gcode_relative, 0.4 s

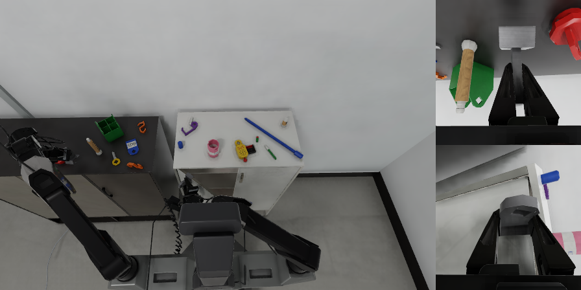R 323 116 -26, 91 37 -20, 32 -28 91, 34. L 427 601 78, 48 -6 -88, 13 99 0, 9. Camera -81 -7 958, 52 -3 -86, -4 -100 1

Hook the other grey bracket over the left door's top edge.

T1 G91 G1 X0.0 Y0.0 Z0.0 A0.0 B0.0 C0.0 S0.0
T2 G91 G1 X0.0 Y-0.4 Z5.4 A0.0 B0.0 C0.0 S0.0
